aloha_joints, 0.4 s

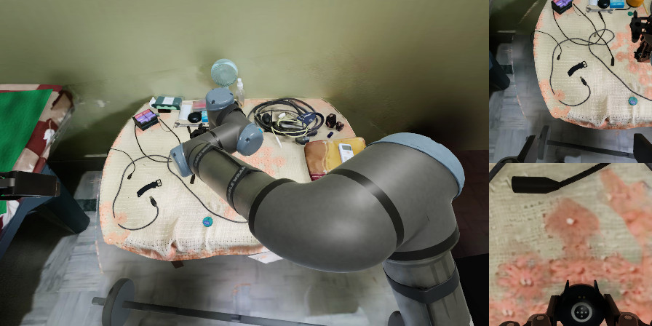R joints -58 -135 -73 -62 90 -51, 702 35 14, -1 0 -100, 99 -12 -1, 46. L joints -44 -53 -111 -86 69 42, 374 310 421, 48 -2 -88, 0 -100 2, 88. Camera 146 -4 762, 62 -3 -79, -4 -100 0
[-0.764, -0.924, -1.930, -1.506, 1.207, 0.730, 1.00, -1.012, -2.364, -1.270, -1.086, 1.575, -0.898, 0.53]

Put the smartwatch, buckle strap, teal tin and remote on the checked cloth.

[-0.764, -0.924, -1.930, -1.506, 1.207, 0.730, 1.00, -1.012, -2.327, -1.243, -1.147, 1.575, -0.898, 0.07]
